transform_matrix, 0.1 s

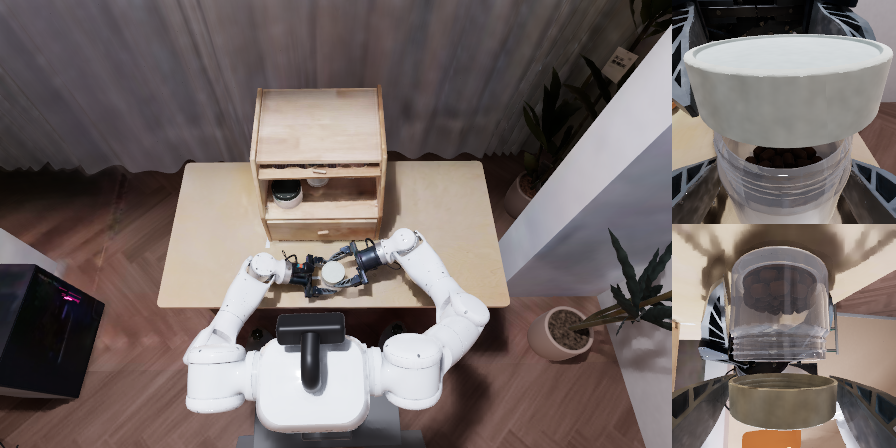R 359 -45 96, -21 92 -33, -98 -22 1, 78. L 361 -40 21, -4 -92 -39, -100 5 0, 77. Camera -120 -49 1350, 46 -1 -89, -3 -100 -1
right matrix: 0.067 -0.976 -0.209 0.359 -0.325 -0.219 0.920 -0.045 -0.943 0.007 -0.332 0.096; gripper: 0.078
left matrix: -0.020 -0.999 -0.044 0.361 -0.391 0.049 -0.919 -0.040 0.920 -0.001 -0.391 0.021; gripper: 0.077

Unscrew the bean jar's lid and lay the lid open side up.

right matrix: -0.014 -0.994 -0.110 0.358 -0.312 -0.101 0.945 -0.073 -0.950 0.047 -0.308 0.095; gripper: 0.038
left matrix: -0.021 -0.999 -0.045 0.361 -0.391 0.050 -0.919 -0.040 0.920 -0.001 -0.392 0.021; gripper: 0.036
